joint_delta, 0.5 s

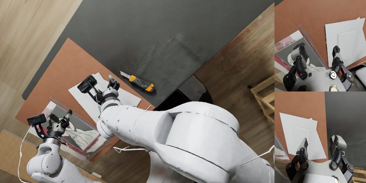R joints 21 -86 -49 -96 99 37 -17, 407 -23 100, 33 7 -94, -11 -99 -11, 85. L joints 60 -61 -70 -87 47 -10 -79, 472 253 101, 26 -23 -94, -44 -89 10, 85. Camera 487 -326 752, -29 33 -90, -74 -67 0

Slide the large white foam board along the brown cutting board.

done
